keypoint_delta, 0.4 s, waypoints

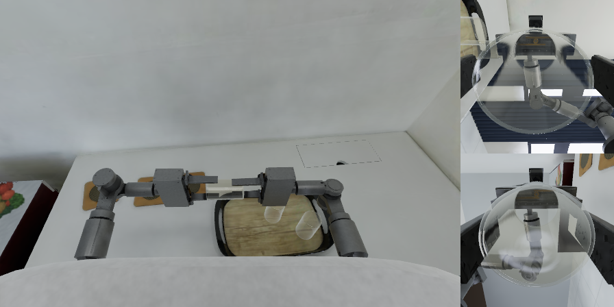R 19 611 374, -100 1 -1, 1 100 0, 65. L -50 611 374, 100 0 2, 0 -100 -1, 94. Base. Head 0 50. Camera 871, 0 76 65, 100 0 0

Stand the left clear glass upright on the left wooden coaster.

R500500500500506500500494500 L506501499501506501500497501 E500500
